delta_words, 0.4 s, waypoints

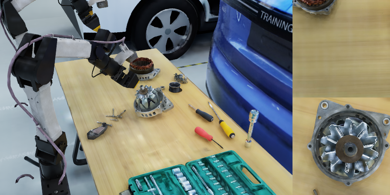R -69 578 1093, 59 70 41, 59 -3 -80, 94. L -218 438 1317, 46 87 16, 34 0 -94, 94. Camera 759, 0 52 86, 100 0 0

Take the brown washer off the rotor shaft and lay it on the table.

R left 4 down 4 away 7 tipaway 1 cw 1 tipright 1
